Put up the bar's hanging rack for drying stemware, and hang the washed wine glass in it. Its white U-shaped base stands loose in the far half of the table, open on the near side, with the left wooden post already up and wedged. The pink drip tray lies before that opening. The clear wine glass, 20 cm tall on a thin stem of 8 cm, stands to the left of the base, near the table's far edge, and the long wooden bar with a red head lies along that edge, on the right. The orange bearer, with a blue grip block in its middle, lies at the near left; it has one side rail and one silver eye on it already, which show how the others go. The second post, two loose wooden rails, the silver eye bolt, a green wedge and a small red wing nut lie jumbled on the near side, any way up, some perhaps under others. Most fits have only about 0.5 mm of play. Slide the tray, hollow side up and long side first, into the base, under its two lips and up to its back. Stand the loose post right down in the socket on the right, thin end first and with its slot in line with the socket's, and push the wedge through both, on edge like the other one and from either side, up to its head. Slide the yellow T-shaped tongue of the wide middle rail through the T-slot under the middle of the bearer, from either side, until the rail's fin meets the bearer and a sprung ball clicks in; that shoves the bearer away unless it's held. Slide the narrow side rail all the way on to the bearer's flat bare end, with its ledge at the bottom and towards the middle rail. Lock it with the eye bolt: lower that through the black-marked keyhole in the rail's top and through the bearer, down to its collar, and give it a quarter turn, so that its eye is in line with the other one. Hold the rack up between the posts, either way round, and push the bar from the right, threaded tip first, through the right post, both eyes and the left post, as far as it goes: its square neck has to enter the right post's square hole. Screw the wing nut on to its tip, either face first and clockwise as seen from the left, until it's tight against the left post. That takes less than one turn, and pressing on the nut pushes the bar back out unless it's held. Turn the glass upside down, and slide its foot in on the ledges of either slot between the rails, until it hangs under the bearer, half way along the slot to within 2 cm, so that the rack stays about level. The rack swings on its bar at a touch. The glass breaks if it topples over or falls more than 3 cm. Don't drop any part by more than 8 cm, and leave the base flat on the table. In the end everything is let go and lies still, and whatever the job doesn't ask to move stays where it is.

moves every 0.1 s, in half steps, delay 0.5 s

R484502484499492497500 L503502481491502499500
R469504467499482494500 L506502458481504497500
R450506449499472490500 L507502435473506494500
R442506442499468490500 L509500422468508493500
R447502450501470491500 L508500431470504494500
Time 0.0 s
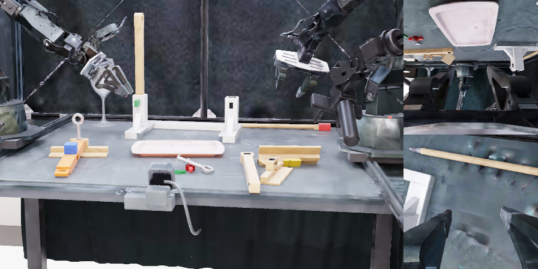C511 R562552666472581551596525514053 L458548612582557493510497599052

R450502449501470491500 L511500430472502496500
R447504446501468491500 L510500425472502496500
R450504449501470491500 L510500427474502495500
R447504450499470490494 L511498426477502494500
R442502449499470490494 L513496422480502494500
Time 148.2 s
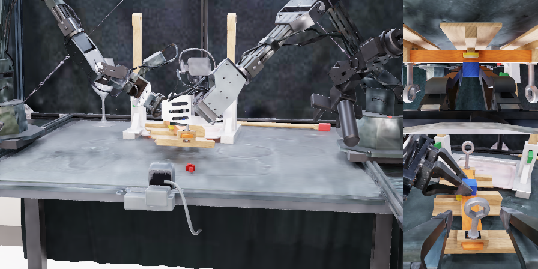C511 R495552586481515597598500519052 L489563611583551520478498598024

R532476507504464483500 L502446508499482497490
R534482525504462479500 L503436509498472496490
R533488544504464476500 L502428511497464493490
R534494557503464473500 L500424514497458493490
R535498567499464476500 L499422519497456493490
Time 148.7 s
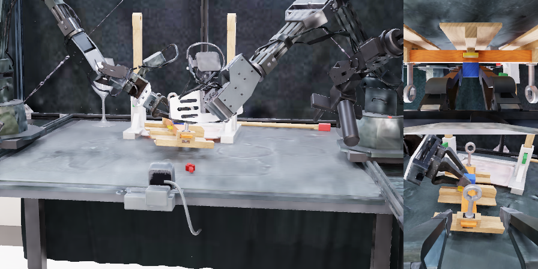C511 R499547575472514595596496529052 L488562612582552522477496597024

R537500575497468476500 L499424519499458494490
R527502557497478483500 L499444509499472494490
R527502557494482487500 L500450507499476494490
R531506562493480486500 L500448507499476494490
R533504570491480484500 L502444508499474494490
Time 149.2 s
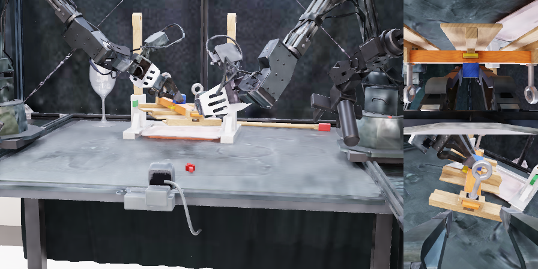C511 R506545584449519584581478555052 L489548618574550545451494587024

R537504575490484486495 L502448511501474496490
R538506573489484488495 L503450509502476497490
R540508577488486489500 L503454509502474497490
R528510552493492493500 L505470503501484498490
R529510553493496493500 L504472508501484498490
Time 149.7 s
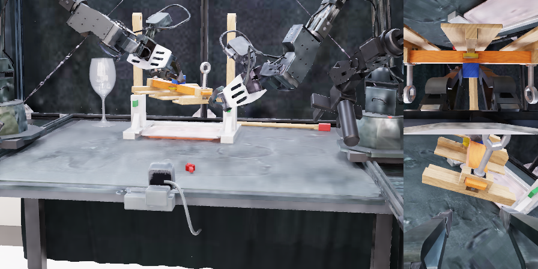C511 R512544597438530572567472569052 L488537623562548561432496573024

R532510557494494491500 L506466513502480497490
R540510577491496492500 L504460519504476498490
R528512555494500494500 L503472517504482498490
R530512552496500492500 L504472522501482498490
R534514557497500491500 L507468526502478497490
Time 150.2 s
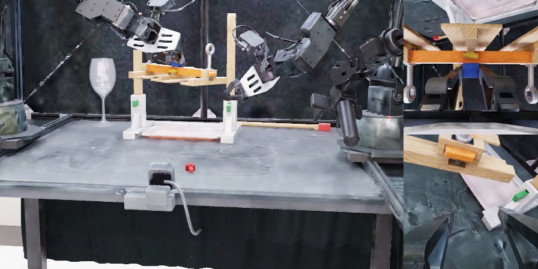C511 R519544610433538563558474577048 L487529627551547572420496560024

R544512575495502489500 L505462532502474497490
R531512554496504492500 L503474524504482498490
R534516547495502489495 L504476527504482498490
R542520549496502488495 L506476531504478498490
R555520566494504487500 L507468541504474498490
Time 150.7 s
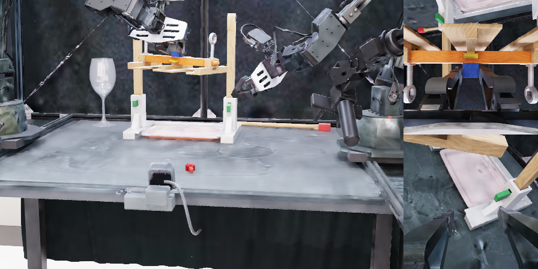C511 R525544624433543560555475580048 L487522631539546580411497545024

R541518547494504491500 L506478531502482497490
R544522539493504488500 L507482536502486497490
R551526539493502486500 L510482543502488497490
R566528552492506483500 L510480553504486498490
R549524538493506488500 L509486540504490498490
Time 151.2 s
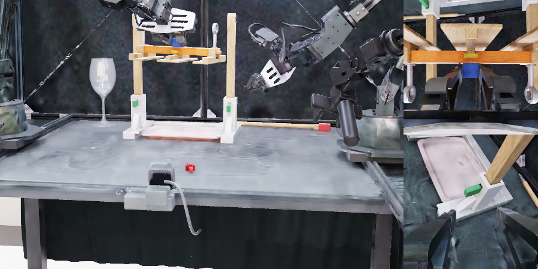C511 R534544637436548560554473579043 L487516638524545586404497529024

R548526532492504487500 L510490536
R554528534489504483500 L514492533
R573530546486508481500 L515492542
R550520533489506488500 L514492533
R544516534488504489500 L509492518
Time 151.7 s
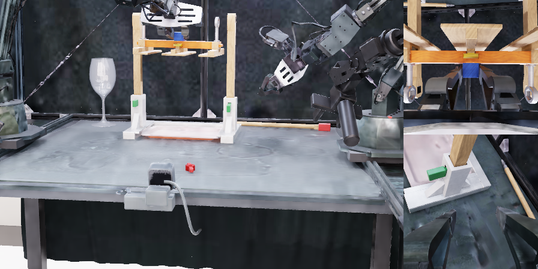C511 R545546646442554561554470579043 L487514647515544588402497518024

R548516539486504486500 L509492504
R566522552481508485500 L509492501
R548518537485506490500 L509492501
R546518536482504491494 L509492501
R550520541479500488494 L507494500
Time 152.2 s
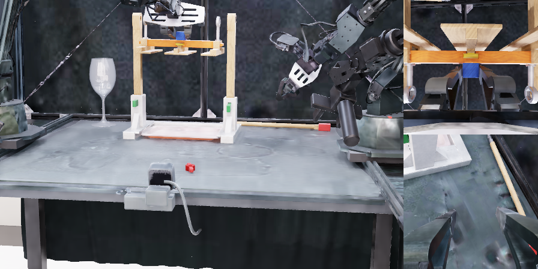C511 R555550652448563558550467580043 L488514653514544589401497517024

R565522551474502485500 L506496499
R548518537481504489500
R546516536479500491500
R551520539475496491500
R563522547472496491500
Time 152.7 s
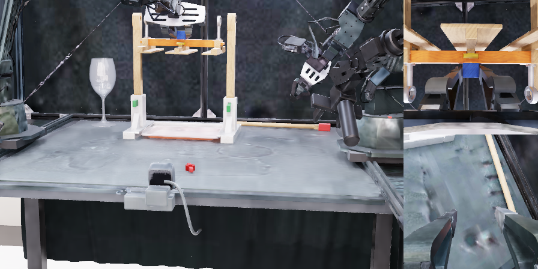C511 R567553660456574551547470583038 L489513653515543589402498518024

R567522547472494491500
R567524547470490492500
R557520541473490494500
R549522538474490495500
R541522532476490496500
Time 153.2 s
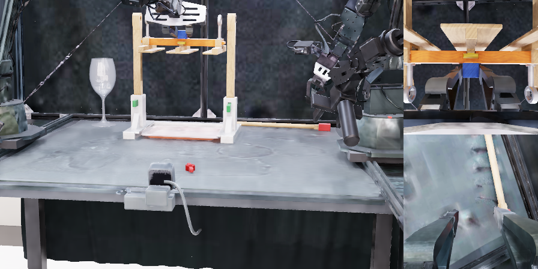C511 R580556669463585538542478588038 L489513653515543589402498518024

R535522531478490497500
R529518524481492499500
R519514518487496501500
R510516514492500502500
R504520512
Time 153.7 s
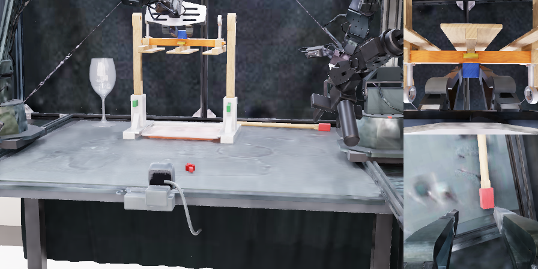C511 R592561677468593519531492595038 L489513653515543589402498518024

R499522512
R499522512
R499520512
R498520511
R496516509
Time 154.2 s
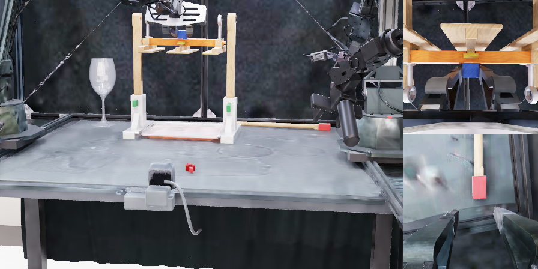C511 R596564680469595510527499596038 L489513653515543589402498518024

R497512508497502505500
R498508506497502505500
R497504505497504505500
R497504505497504505500
R497504505498504503500
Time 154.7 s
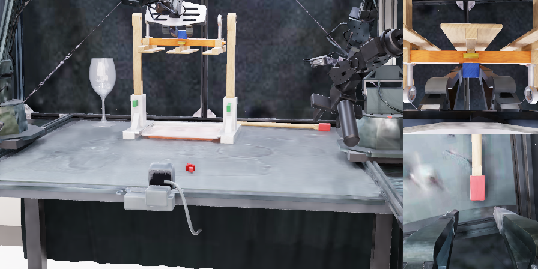C511 R596567681469595510526499596038 L489513653515543589402498518024

R499502504
hold
hold
hold
hold
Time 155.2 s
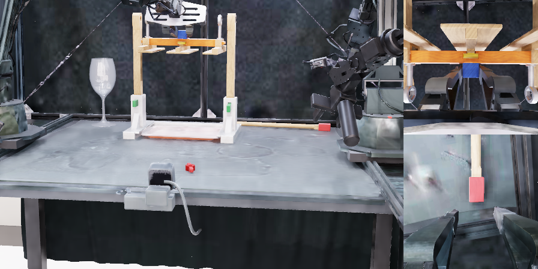C511 R596568681468594509526500597038 L489513653515543589402498518024

hold
R494516501 L502498516498498499490
R489530505 L504500529
R489526502 L502498526
R487528498499498502500 L501500532
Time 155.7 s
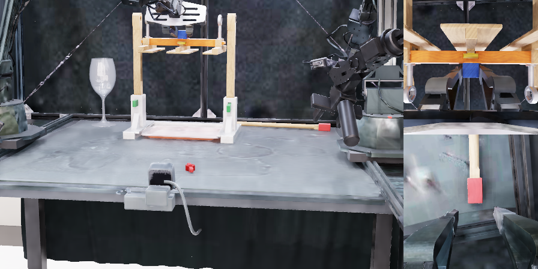C511 R596568682468594509527500596038 L489513653515543589402498518024

R482530495 L502500533497496501490
R482532495 L501502534
R484524492 L498502528
R484520492500496500500 L498504518
R485518490 L498502511
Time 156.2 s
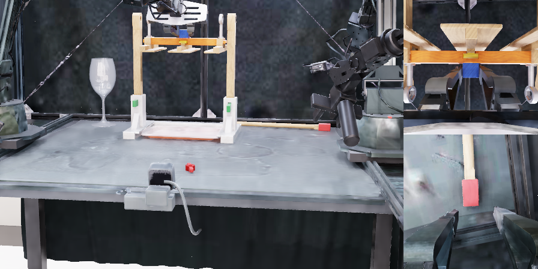C511 R596571684468594510530500596038 L490512656516543589402499518024

R485520490 L499502509
R484522492 L499502509
R484522492 L497500508
R487518491 L497502508
R488512489 L497500508
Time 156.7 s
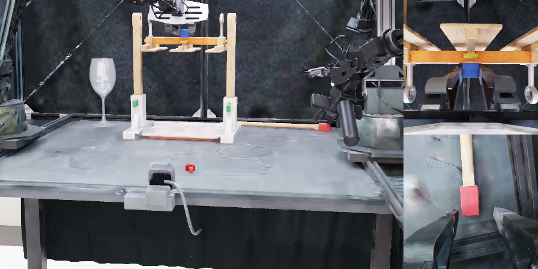C511 R594576684467594510530500595038 L491512659515544589402499517024

R491508489 L498500503
R491506489
R491506489
R491506489
R493504493
